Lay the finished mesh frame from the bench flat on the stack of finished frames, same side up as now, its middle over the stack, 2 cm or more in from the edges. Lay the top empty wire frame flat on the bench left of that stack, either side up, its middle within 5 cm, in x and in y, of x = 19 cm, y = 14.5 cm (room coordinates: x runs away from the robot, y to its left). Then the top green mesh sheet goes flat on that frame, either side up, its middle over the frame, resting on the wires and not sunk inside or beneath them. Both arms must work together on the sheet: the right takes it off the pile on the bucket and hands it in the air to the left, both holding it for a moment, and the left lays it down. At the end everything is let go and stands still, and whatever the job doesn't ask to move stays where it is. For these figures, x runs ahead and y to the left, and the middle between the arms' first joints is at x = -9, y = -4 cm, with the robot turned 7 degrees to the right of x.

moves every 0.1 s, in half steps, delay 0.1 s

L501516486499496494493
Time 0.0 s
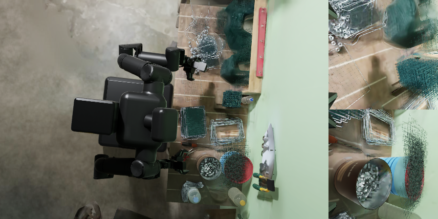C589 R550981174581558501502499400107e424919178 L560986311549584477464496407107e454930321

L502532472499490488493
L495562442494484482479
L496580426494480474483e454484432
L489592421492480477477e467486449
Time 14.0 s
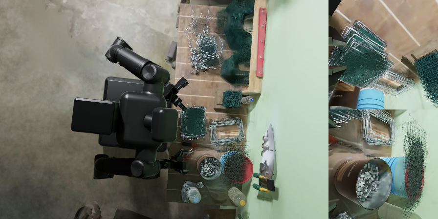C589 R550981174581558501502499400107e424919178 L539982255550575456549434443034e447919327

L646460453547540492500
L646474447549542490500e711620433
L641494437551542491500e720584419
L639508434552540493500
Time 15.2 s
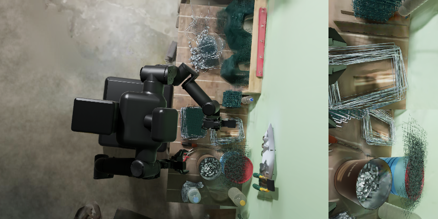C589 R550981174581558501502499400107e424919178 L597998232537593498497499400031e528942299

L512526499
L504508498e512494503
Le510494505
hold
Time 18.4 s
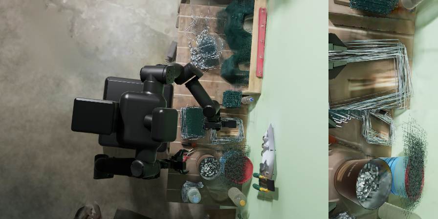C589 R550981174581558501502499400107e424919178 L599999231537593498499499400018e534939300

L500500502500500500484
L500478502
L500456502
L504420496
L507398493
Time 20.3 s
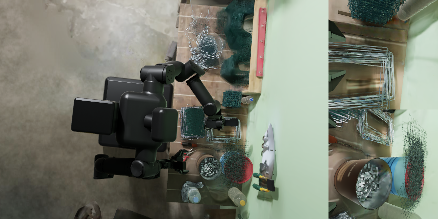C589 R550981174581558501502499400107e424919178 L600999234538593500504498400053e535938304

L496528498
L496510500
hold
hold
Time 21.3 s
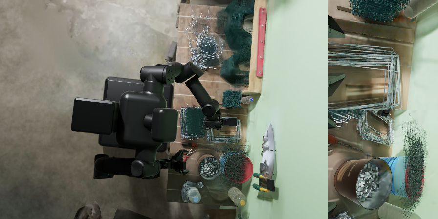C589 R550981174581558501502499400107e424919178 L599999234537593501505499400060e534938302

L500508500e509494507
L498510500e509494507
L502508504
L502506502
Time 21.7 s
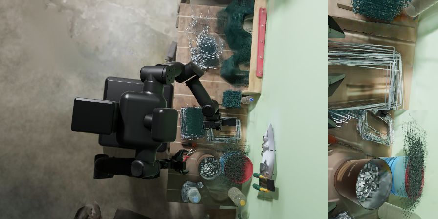C589 R550981174581558501502499400107e424919178 L599999234537593501505499400060e535938303

L502506502
L502506500
L500508500
L500508500
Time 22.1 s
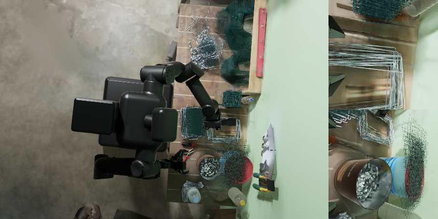C589 R550981174581558501502499400107e424919178 L599999234537593501505499400060e535938302

L500506500
Le506494505
Le506494505
hold
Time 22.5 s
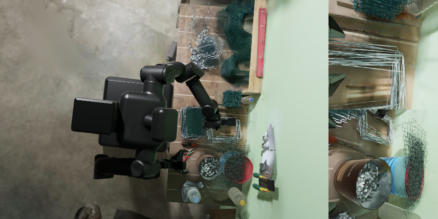C589 R550981174581558501502499400107e424919178 L599999234537593501505499400060e536937302

hold
hold
L502500502500500500460
L500500502500500500460
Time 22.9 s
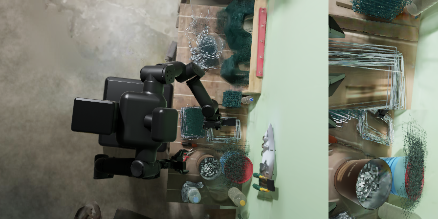C589 R550981174581558501502499400107e424919178 L599999234537593501505499400055e536937303

L500500500500500500460
L500500500500500500470
L500500500500500500481
L500500500500500500486
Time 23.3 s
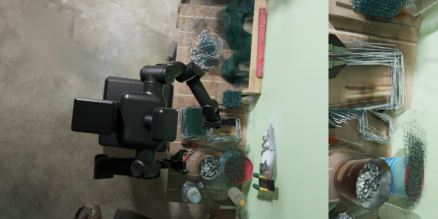C589 R550981174581558501502499400107e424919178 L599999234537593501505499400016e536937303

L500500500500500500486
L500500500500500500486
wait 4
L504500498500498500490
L506500495500496500490
L511500491500492500490
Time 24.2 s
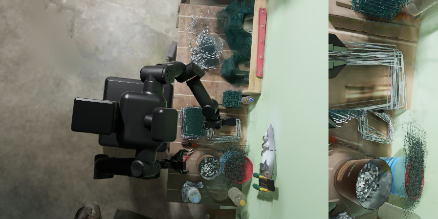C589 R550981174581558501502499400107e424919178 L599999234537593501505499400016e536937302

L515500487500488500490
L515500487500490500490
L511500489500492500490
L508500495
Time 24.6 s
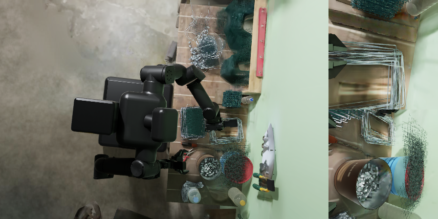C589 R550981174581558501502499400107e424919178 L602999231537593504512499401016e537937298

Le508494501
L502500500500500498514
L502500502500500498512
L500500502500500500510
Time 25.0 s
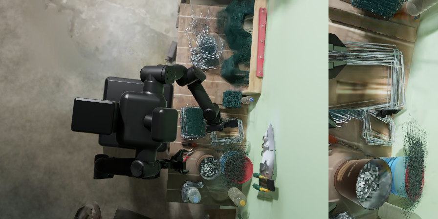C589 R550981174581558501502499400107e424919178 L602999231537593504513499401021e538936297

hold
hold
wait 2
L500480498
L502460498
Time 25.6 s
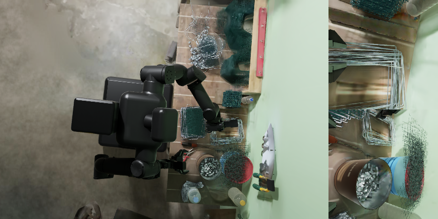C589 R550981174581558501502499400107e424919178 L602999231537593504513499401027e538936298

L515456493500504498500
L529464491500508498500
L535480491500508500494
L537494489500508500494
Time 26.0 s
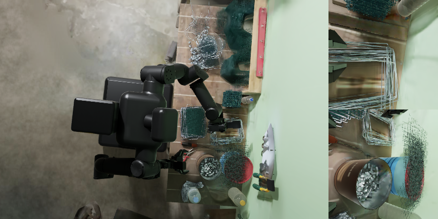C589 R550981174581558501502499400107e424919178 L605999230537593503510499400026e541934298

L521500492500506500495
L508500497e512490501
hold
L502502504
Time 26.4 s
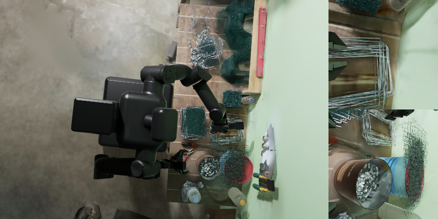C589 R550981174581558501502499400107e424919178 L609999229537593501506499400021e544932297

hold
hold
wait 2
L500504500500504500500
L500506498500510500500
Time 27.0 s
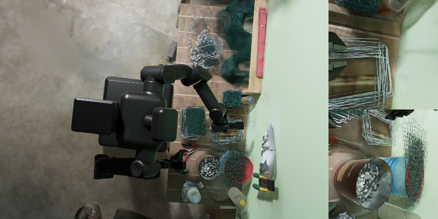C589 R550981174581558501502499400107e424919178 L609999229537593501506499400021e545931297

L500508498500514500500
L502506500500510500500
L502506502
L500506500
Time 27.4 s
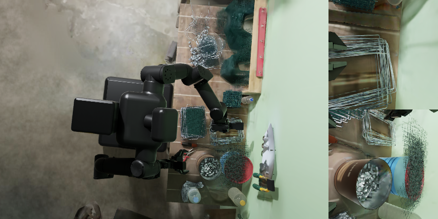C589 R550981174581558501502499400107e424919178 L609999228537593498499499400021e545931298

L500508500
L498506498
L498506498
L498506498e508492501
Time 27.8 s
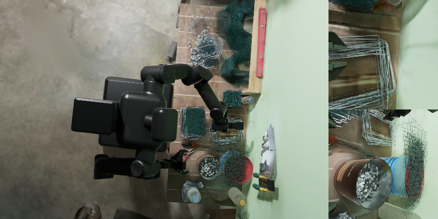C589 R550981174581558501502499400107e424919178 L609999229537593498499499400021e546930297

L498508498e508492501
L502506500
L500500500
L500500500
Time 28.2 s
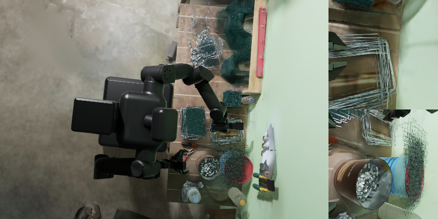C589 R550981174581558501502499400107e424919178 L610999228537593498499498400021e547930297

hold
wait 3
L496502498
L494504499
L494504499500500500480
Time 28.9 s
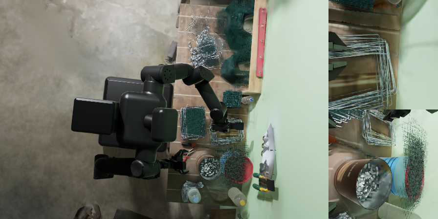C589 R550981174581558501502499400107e424919178 L610999228537593498499499400021e547929297

L494504499500500500480
L494504499500500500489
L494504499
L494504499
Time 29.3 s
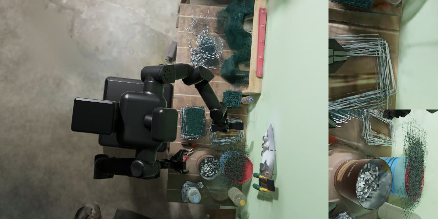C589 R550981174581558501502499400107e424919178 L610999228538593499499499400002e547930298

L494504499
L494504499
L494504499
L496504500
L496504500
L496504500
L496504500
L496504500
L496504500
L496482500
L496458500
L504422500
L510400499
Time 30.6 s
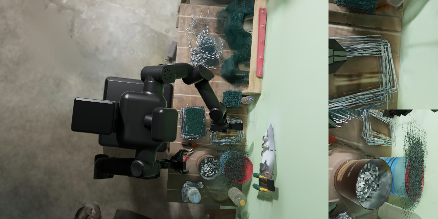C589 R550981174581558501502499400107e424919178 L607999228536593499499500400003e547929299

L512410497
L510428499
L506460501
L508482501
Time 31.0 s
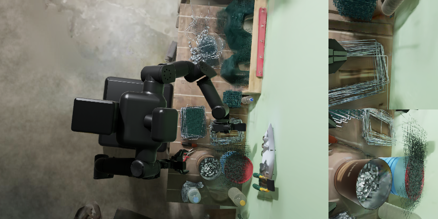C589 R550981174581558501502499400107e424919178 L608986228537593499499499400003e549927302

L506494501
L506496501
L506496501
L506496501
L506494501
L506494501
L504496502
L504496502
L504496502
L504496502
L504496502
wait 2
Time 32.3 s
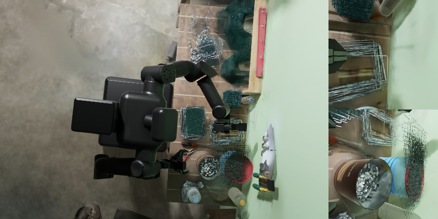C589 R550981174581558501502499400107e424919178 L609985228537593499499499400003e549927303

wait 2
L472488500
L446476499
Re501494460 L404476506498508500499
Re501494446 L379478521498512500499
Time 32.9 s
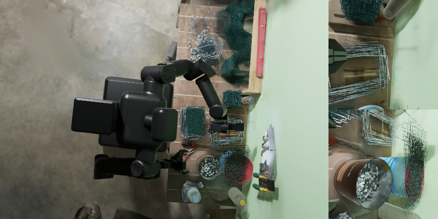C589 R550981174582558501501500400107e424919178 L602981229538593499498499400003e546928306

L367492538498516502499
R498502504 L365500542498522502499
Re503494462 L370504552500522502499
Re506492451 L370504554500522500499
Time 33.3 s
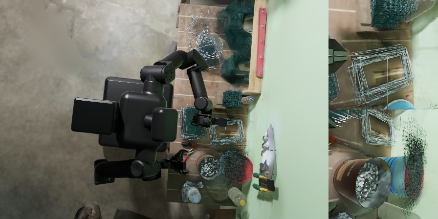C589 R550981174582558501501499400107e424918171 L577979237537593494486499401002e536930322

R498502502 L388506576500514502499
R498502504 L404508597500506504499
R498502502 L446508621500492502499
Re504494474 L475508631500484502499
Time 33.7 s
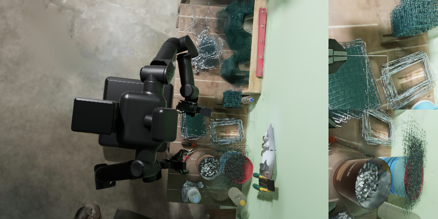C589 R550981174582558501502499400107e425917165 L558980254536593491479498402002e525924341

Re505494469 L496506639502478500499
R498502502 L500506639502478500499
R500496502 L500510639502478500499
R502490502 L502512638502478500499
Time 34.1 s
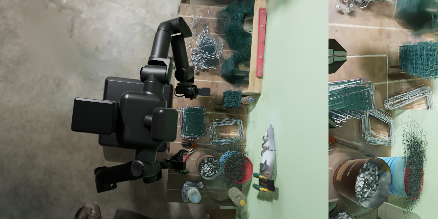C589 R550981174582558501502499400107e426916162 L557981281538593496494498400002e514905360

R506478501 L498550615502482502499
R510470499e504498482 L498586595502486502499
R514458499500500500493e506498479 L491620555502492504499
R518452500498500500493 L492634527
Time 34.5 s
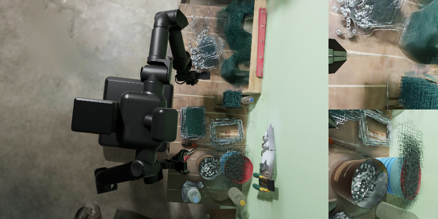C589 R551977174581559501501500400106e426916160 L558993301538592500505498400002e510893365

R522444498498500498491 L490618503
R522442500500500496495 L492596505e482568473
R524444494500500496493 L496566504e482550479
R525446492500500498495 L494548503
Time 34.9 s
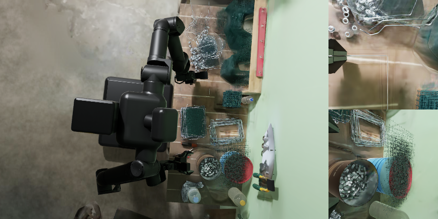C589 R554967175581558501502500400097e428918159 L558999303537593500505498400003e508907361

R528446481500500498493 L498524502
R530448475500500496495e528524481 L498510500
R531456465498502496494e532522477 L498502500500500500519
R533462459 L496502498500500500519
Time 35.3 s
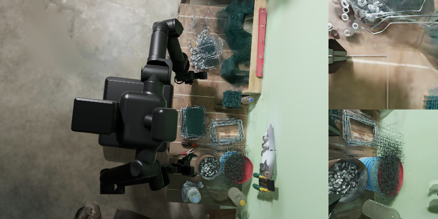C589 R559958172581558502502501400090e432922157 L558999303537593501506499400004e507910359

R532468455498502496495 L496482498500500500515
R530474455 L496462498
R523484460500502498495 L496436498498512482505
R521486464e522504476 L490422497497522464505
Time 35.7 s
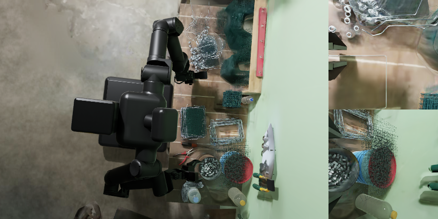C589 R565952164582557501501500400085e438926154 L558999303540592500504499400020e507906361

R517488468e516500473 L472432498497526464508
R515490471 L468446499497524468505
R510494481 L474466500498518476505
R507496487 L478480500499512484500
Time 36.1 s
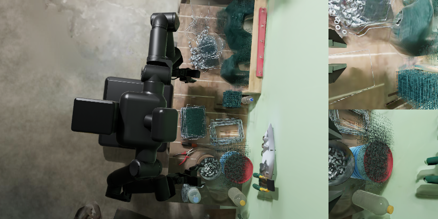C589 R568950159582557501501500400082e442927151 L556998303562578490487498401028e504897365

R503498492 L488492501499506492500
R502500496 L492502505
L496502502
L496502502
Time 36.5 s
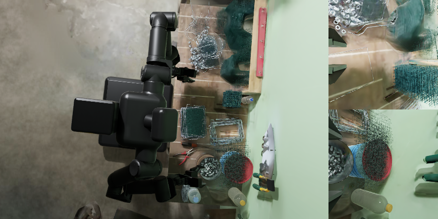C589 R568950158582557501501500400082e443927150 L555996303566574487483498402030e503895366

L496502500
L496502500
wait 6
R500504500486496495492
R500508500471492490492
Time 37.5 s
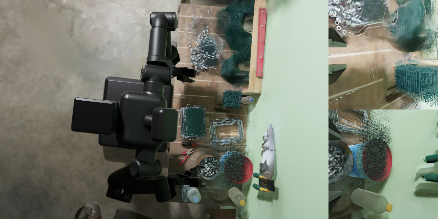C589 R569950157583556499501497400081e442926149 L554997303566574487483498402030e503895366

R495518512457484490485
R493524513447482489489
R491528517443480489484
R491528517443480489489
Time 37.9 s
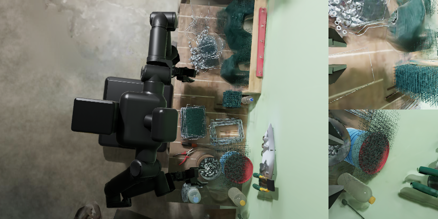C589 R569951156589545489507463408065e440917140 L554997303566574487483498402030e503895366

R493528515441480487484
R495528512441480487489
R495532512443482487485
R499528510442482485490
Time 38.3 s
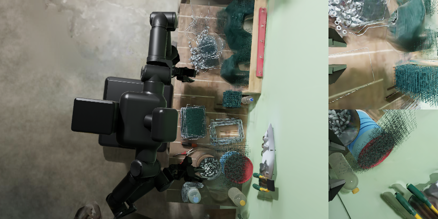C589 R569955157595528484511425434048e446910129 L554997303566574487483498402030e503895366

R499536508441482487488
R501536508439482487493
R501542506443484487494
R502544504445484487500
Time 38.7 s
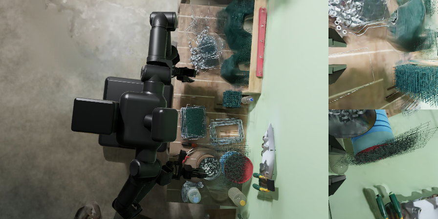C589 R569961158599510487507404474035e455911124 L554997303566574487483498402030e503895366

R514536501461488491495
R528522500477494494500
R540508499490498497493
R542504500498500498495
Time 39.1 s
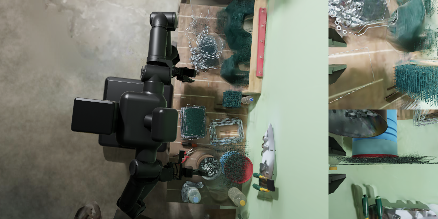C589 R573967158600502493502400499030e460916125 L554997303566574487483498402030e503895366

R540498501502500498493
R538498501502500500495
R522498500500500500475
R508498501500500500477
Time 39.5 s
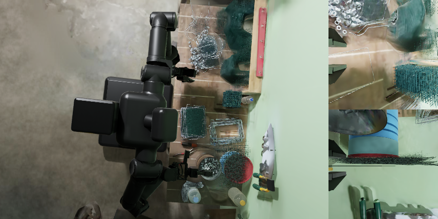C589 R580967157600502493502400500018e464920127 L554997303566574487483498402030e503895366

R500502502502500500488
hold
hold
hold
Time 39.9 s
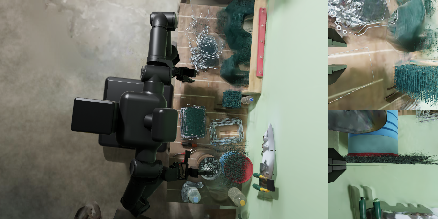C589 R581967157600501493501400500002e464920127 L554997303566574487483498402030e503895366

R496474504
R495446506
R487440513
R480452522
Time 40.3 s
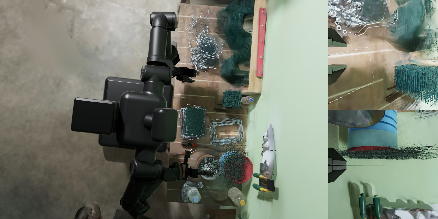C589 R580961158600502493502400499002e463917125 L554997303566574487483498402030e503895366

R485478515
R493492507
R498500500
hold
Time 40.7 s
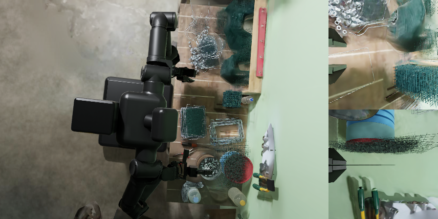C589 R578957161600502493501400499002e462916124 L554997303566574487483498402030e503895366

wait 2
R498498524500494500499 L501482492484496499500
R498498546500490500499 L501464484468492501500
R495496583500482500499 L498444480452490500500
R493496607502476500499 L498430474440488499500
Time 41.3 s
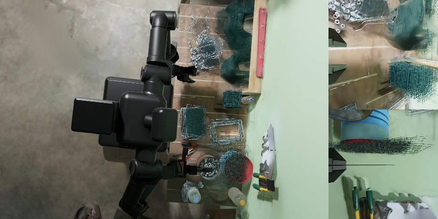C589 R577956167600502498502400501002e463917125 L555991300567571477486481403030e503892367

R492496619502474500499 L496428474438486499500
R494496619502474498499 L497428470438486499500
R495496621502474498499 L502430460436488500500
R494498619500476500499 L508432453436488498500
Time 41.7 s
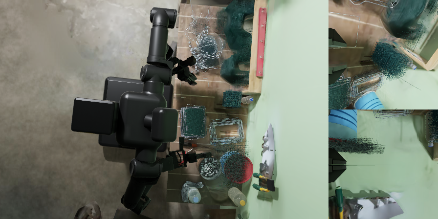C589 R576956190599501516501400500002e465923129 L555976293571553454494439421030e503888368

R492496619502476500499 L519434436436486498500
R492496619502474500499 L525438420436486500500
R495496605500476500499 L541442398436488498500
R496496593500480498499 L550450385438488497500
